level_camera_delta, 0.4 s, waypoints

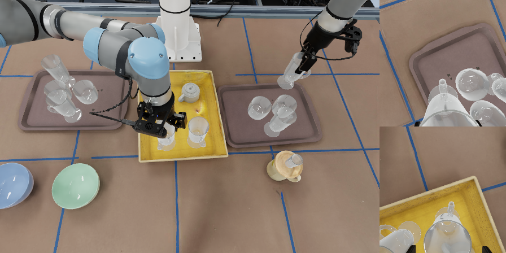R -54 633 294, 0 100 0, -97 0 24, 87. L 440 593 540, 0 100 0, -33 0 -94, 74. Camera 809, 5 91 42, 100 -5 0

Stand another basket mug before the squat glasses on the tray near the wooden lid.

R502522502500500500501 L500546500500500500460
